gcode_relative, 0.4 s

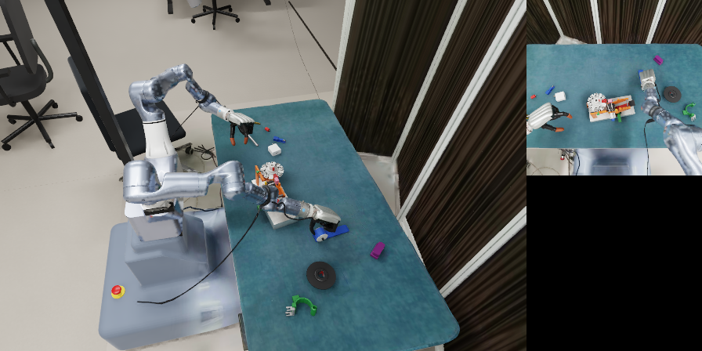R 574 -208 48, -12 7 -99, 98 13 -11, 60, tips -25 88 119, -39 137 135, -34 77 77, -48 82 64, -65 80 58. L 313 197 208, -24 -79 -56, 65 -56 51, 63, tips -3 87 129, 11 138 149, 13 82 71, 32 78 72, 49 80 66. Camera 225 -829 1142, 12 65 -75, 98 -19 -1

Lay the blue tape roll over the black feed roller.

T1 G91 G1 X0.3 Y-0.3 Z-11.4 A0.0 B0.0 C0.0 S62.9
T2 G91 G1 X0.0 Y0.0 Z0.0 A0.0 B0.0 C0.0 S70.1
